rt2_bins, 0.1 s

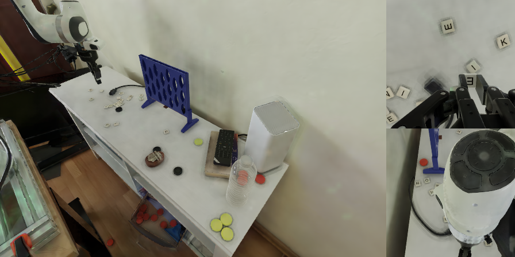R 469 396 73, 0 2 -100, 13 99 2, 17. Camera 186 -575 569, 50 52 -69, 70 -71 -3

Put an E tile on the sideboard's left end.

0 127 130 128 129 128 134 255
